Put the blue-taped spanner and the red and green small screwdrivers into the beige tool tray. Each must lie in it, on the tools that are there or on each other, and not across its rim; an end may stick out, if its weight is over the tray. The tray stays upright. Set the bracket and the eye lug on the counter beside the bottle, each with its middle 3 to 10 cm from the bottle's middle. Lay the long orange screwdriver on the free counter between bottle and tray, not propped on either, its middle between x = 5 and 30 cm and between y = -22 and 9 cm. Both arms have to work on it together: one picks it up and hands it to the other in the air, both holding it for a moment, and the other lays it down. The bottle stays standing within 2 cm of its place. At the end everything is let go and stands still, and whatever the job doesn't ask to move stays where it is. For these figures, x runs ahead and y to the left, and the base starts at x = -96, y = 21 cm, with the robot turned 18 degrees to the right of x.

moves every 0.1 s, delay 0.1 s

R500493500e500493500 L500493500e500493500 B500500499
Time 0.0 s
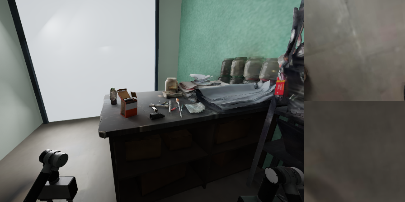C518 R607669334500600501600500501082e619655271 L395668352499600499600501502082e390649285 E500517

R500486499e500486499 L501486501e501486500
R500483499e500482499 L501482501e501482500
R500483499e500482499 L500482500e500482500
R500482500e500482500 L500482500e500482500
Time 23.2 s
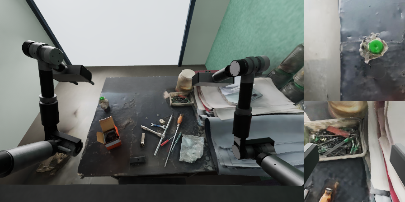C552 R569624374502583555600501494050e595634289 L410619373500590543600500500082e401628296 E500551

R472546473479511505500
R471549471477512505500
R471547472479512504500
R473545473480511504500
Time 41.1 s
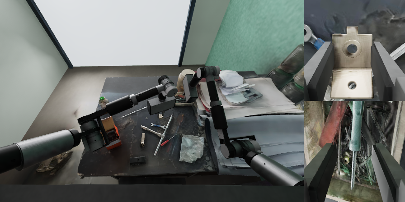C552 R558665389498595531509531405025e583633289 L513669353500600498594501533024e438608308 E500551

R478498452495490498500 L449489522500528500490e462504510
R476500449494490498500 L445496523499527501490
R476500449494490498500 L445499523499528501490
R475500449494490498500e498509484 L444499524499528500490
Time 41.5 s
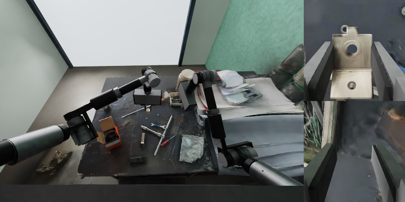C552 R549665369497597522523522405025e580637282 L493665361498600497600501491024e423608312 E500551

R475500449494490498500e499509485 L444499524500528500490e462501503
R477500450494490498500 L444499524500528501490e466502500
R476500449494490498500 L446500522499527501490
R475502449495490498500 L445501522499528500490
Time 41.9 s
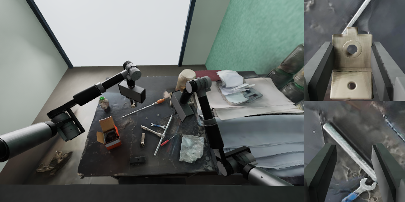C552 R538665347498599513537513408025e578641275 L470665371497600497586501449024e406607315 E500551

R476504450495490499500 L444502523499528500490
R479510454494490499500e499507484 L447508521499526501490e473499498
R481514459495491498500e501506487 L452513520500524501490e479503495
R487517470496493498500 L466518513499519500490
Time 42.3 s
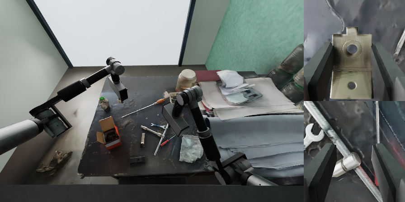C552 R528667326498600504551505414025e575644267 L447667380496600498557501418024e393604315 E500551

R490518478497495499500 L473520509499516501490
R494514486498496499500 L484515506500511500490
R496510491498497499500 L490510503500506500490
R498505496e506500503 L495505501499503500490e503506497
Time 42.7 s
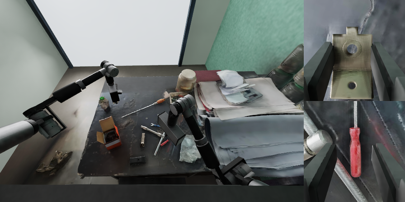C552 R525674318501600500557500418025e576646262 L437674384495600498537500407024e388604314 E500551

Re506500504 L499502500e505505498
R501499501 L502501500
R500499500
hold
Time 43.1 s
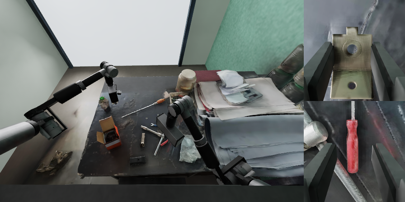C552 R524675316500600499558499419025e577646263 L436675384495600498537500407024e388606314 E500551

hold
R499507500 L500507500
R498514499 L499514500
R499520498 L499519499
R499523498 L499522498
R500518499 L499517498e505511494
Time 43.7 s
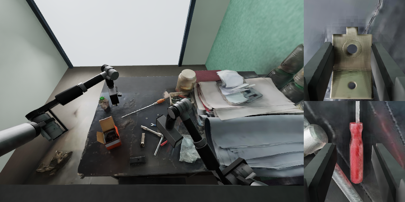C552 R523681317500600500558500418025e578647261 L437681384495600498537500407024e389607313 E500551

R501511499e509502501 L499511499e505509495
R501504499e508501503 L501505500
R503502501
R504504498e505502499
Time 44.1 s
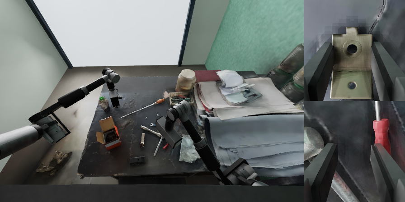C552 R522683317499600500558500419023e579647261 L436685384495600497537499407024e391610311 E500551

R502500499
hold
hold
hold
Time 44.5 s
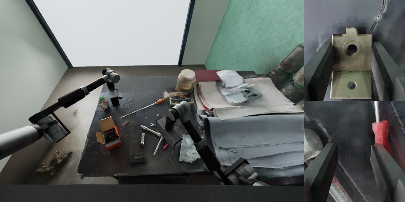C552 R523684317499600500558500418023e580647261 L436685384495600497537499407024e391610311 E500551

hold
R501492498
R503483496
R505485492500489500500
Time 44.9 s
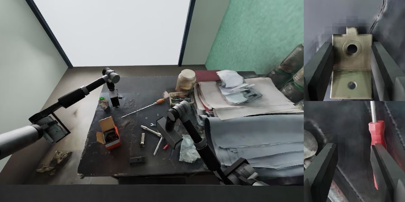C552 R524682316500600499558499419023e580647261 L436685384495600497537499407024e391610311 E500551

R506490489500479501500
R507495492501483500500
R506497495501489500500
R503499497500495500500
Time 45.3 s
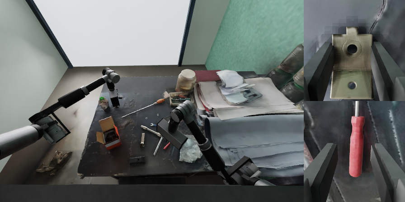C552 R526678312500600499575500433023e584648262 L436685384495600497537499407024e391610311 E500551

hold
hold
hold
R498509500500504500500
R496518499500509500500
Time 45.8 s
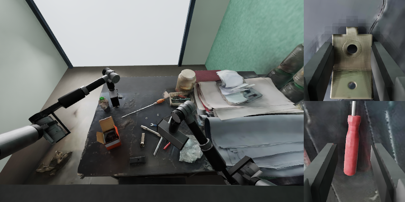C552 R526679312500600500576500435023e585648262 L436685384495600497537499407024e391610311 E500551

R497518498500506500500
R499514498
R500507499
R501502500
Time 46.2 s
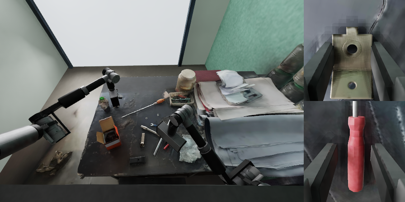C552 R525685312500600500571500430023e585649259 L436685384495600497537499407024e391610311 E500551

R500501500
hold
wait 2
R500500500500500500476 L500500500501500500515
R500500500500500500476 L500500500501500500515
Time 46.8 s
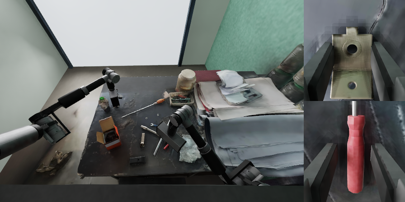C552 R525685312500600500571500430017e585649259 L436685384495600498537500407027e391610311 E500551

R500500500500500500490 L500501499500500500507
R500500500500500500490
R500500500500500500490
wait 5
R500489500 L500494500
R500479501 L500488500
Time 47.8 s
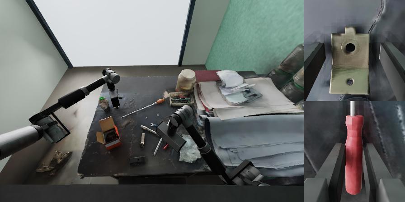C552 R526685311500600500571500430011e585649259 L437685383495600498537500407039e390610311 E500551

R501467506502503501490 L500479500
R502458510503507501490 L500471501
R505464525505510502490 L500463501
R508473538506512503490 L501458499
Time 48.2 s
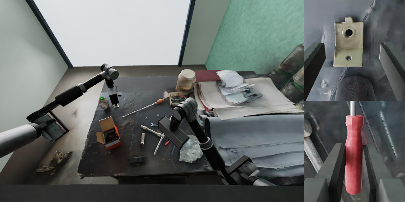C552 R527671314499600502566502425011e582647264 L437676383495600498537500407039e389608312 E500551

R514484550506514503490 L501455499
R517491559507516503490 L501455498501500498500
R519496562507516503490 L502457498502500497500e497493503
R519498562507516503490 L501459498e499493503
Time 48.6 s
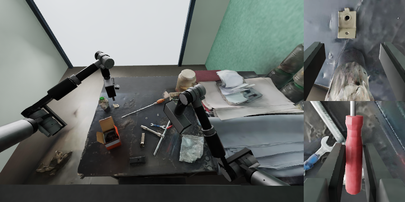C552 R532665336496599513548513413011e582643273 L437657382496600498537500407039e387603315 E500551

R520499561507516503490 L502465497
R519498561507516503490 L502469498501500498500
R519498561507516503490 L501475499
R518499561507516503490 L500480499
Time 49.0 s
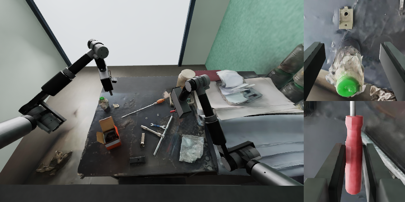C552 R540665363496597525525525406011e584639281 L438643380498600499537500407039e386600316 E500551

R517505557506514503490 L500486499
R516511554505512503490 L501491500
R511520537503507501490 L501496500
R506526521
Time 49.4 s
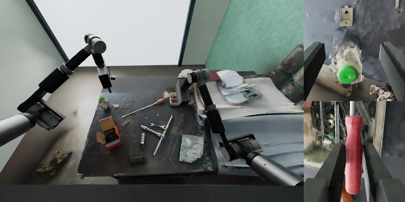C552 R546668386498594534506534406011e584634288 L437638380499600500537500407039e386598317 E500551

R502523509
R501516503
R500507501
hold
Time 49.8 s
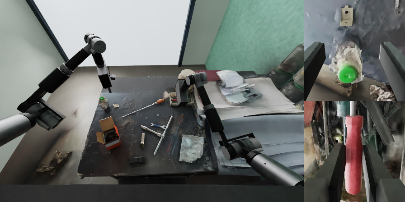C552 R548676391498594534505534406011e584633289 L437638380499600500537500407039e386598317 E500551

hold
hold
R500500500500500500514
R500500500500500500514
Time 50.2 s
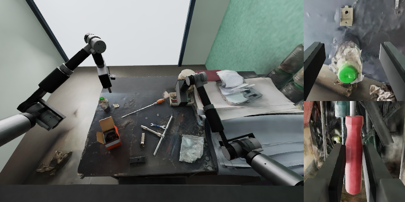C552 R548676391498594534505534406015e584633289 L437638380499600500537500407039e386598317 E500551

R500500500500500500505
hold
hold
hold
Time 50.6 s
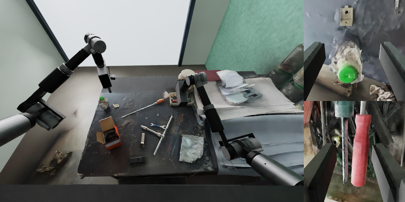C552 R548676391498594534505534406025e584633289 L437638380499600500537500407039e386598317 E500551

R500491499
R500481497
R496476492498501501500
R493475489497503501500
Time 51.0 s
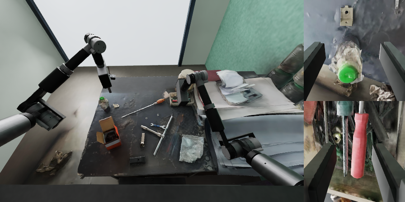C552 R548672389499594533505533406025e584633289 L437638380499600500537500407039e386598317 E500551

R486483479496505500500
R478491469494506501500
R470496458492507502500
R466498451491508501500
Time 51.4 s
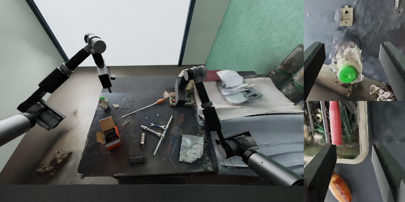C552 R542665379500597526496526403025e578632289 L437638380499600500537500407039e386598317 E500551

R463500449490508501500
R464501450490509502500e481501489
R466505452491508502500e486502489
R471508457492507501500
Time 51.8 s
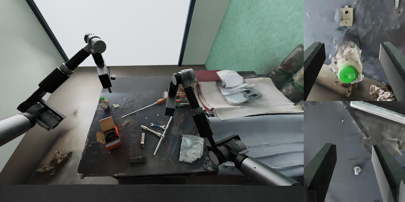C552 R526666355501600510480510402025e568633282 L437638380499600500537500407039e386598317 E500551

R476512465493506501500
R481515473494505500500
R488513482496503500500e502503498
R492509488497502501500e509503503
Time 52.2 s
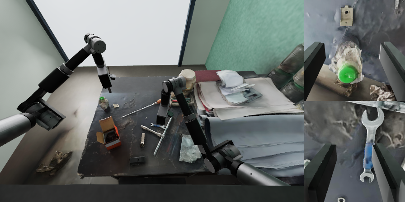C552 R517670344500600502474502404025e564634278 L437638380499600500537500407039e386598317 E500551

R499505496
hold
hold
hold
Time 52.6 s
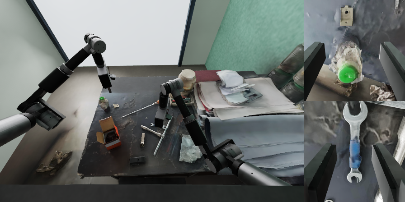C552 R516672341499600500472500404025e565634278 L437638380499600500537500407039e386598317 E500551

R495508501
R490516503
R489523502
R490527502e506501503
R495522500e510502505
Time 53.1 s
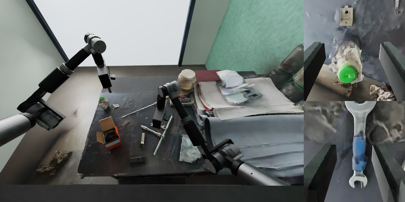C552 R512680343499600500472500404025e565634278 L437638380499600500537500407039e386598317 E500551

R502515501
R501508500
R500502500
hold
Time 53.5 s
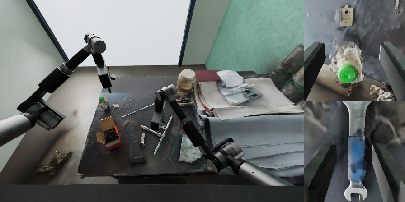C552 R512685343500600500472500404025e567635278 L437638380499600500537500407039e386598317 E500551

hold
hold
R500501499500501500475
R500501499500501500475
R500500500500500500492
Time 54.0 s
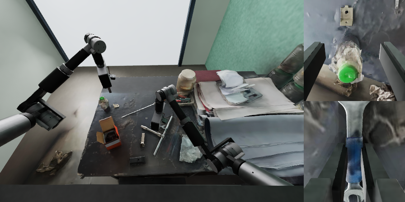C552 R511685343499600500472500404009e567635278 L437638380499600500537500407039e386598317 E500551

R500500500500500500492
R500500500500500500492
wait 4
R500489500
R501479501
R503467506503498501492
